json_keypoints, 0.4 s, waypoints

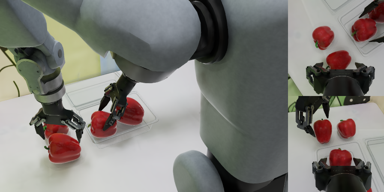R 379 199 65, 9 55 -83, 98 -17 -1, 84. L 335 330 74, 7 -4 -100, -54 -84 0, 101. Camera -358 402 761, 71 -33 -63, -42 -91 0
{"right": {"points": [368.4, 133.1, 164.5, 328.5, 207.6, 64.8, 430.5, 189.5, 64.3]}, "left": {"points": [326.7, 334.5, 194.0, 302.1, 278.8, 74.2, 367.8, 380.4, 74.6]}}

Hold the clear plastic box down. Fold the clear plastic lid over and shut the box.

{"right": {"points": [369.2, 133.2, 227.5, 341.1, 205.6, 127.6, 420.0, 192.0, 127.6]}, "left": {"points": [323.3, 315.0, 243.2, 285.7, 267.9, 122.9, 373.7, 352.1, 124.1]}}
